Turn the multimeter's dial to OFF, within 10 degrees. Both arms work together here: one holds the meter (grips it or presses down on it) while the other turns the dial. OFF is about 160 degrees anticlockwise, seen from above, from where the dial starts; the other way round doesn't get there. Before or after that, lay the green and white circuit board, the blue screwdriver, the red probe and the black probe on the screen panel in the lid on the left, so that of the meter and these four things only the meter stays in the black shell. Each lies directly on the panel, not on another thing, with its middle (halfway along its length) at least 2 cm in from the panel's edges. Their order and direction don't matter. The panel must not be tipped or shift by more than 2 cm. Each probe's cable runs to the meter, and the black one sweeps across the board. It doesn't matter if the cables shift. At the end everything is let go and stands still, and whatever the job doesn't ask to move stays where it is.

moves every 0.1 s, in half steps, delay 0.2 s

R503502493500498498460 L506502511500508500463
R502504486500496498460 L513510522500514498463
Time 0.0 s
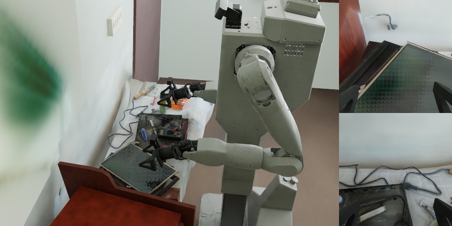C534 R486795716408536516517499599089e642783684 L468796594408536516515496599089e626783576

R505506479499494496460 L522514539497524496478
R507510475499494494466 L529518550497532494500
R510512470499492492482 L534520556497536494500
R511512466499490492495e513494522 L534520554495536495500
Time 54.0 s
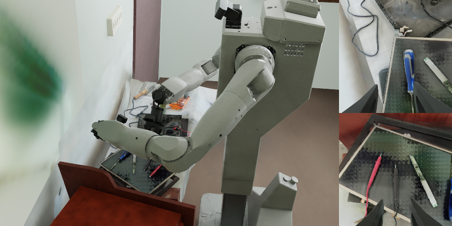C534 R478795621479571432405501530031e556770742 L440794625521575563582521447042e508732520

hold
hold
hold
hold
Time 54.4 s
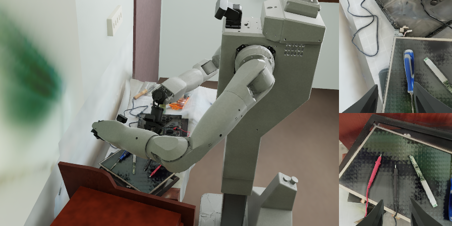C534 R478795621479571432405501530031e556770742 L440794625521575563582521447042e508732520

done
